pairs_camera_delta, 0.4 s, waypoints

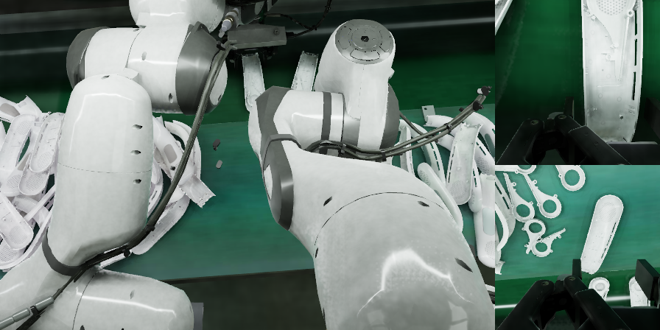R 149 -58 849, 3 26 97, -100 -3 4, 59. L 8 -266 1184, 3 55 83, -99 10 -3, 74. Camera 939, -2 -47 -88

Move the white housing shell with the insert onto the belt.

R: grip=+1 | L: position x=+1 y=+3 z=-6 rotation rx=-0.6 ry=+0.1 rz=-0.5 grip=+1
